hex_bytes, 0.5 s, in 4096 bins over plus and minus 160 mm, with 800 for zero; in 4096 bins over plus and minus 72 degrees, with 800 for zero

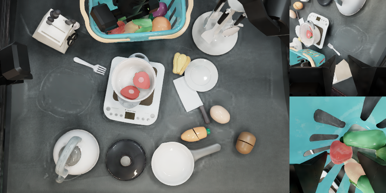R -73 657 290, -38 92 -14, 76 39 52, 64. L -268 522 106, 42 91 5, -88 42 -22, 25. Camera 706, 0 99 12, 100 0 0

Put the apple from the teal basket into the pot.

7D27D584581E7D680241D800800800800800800B54
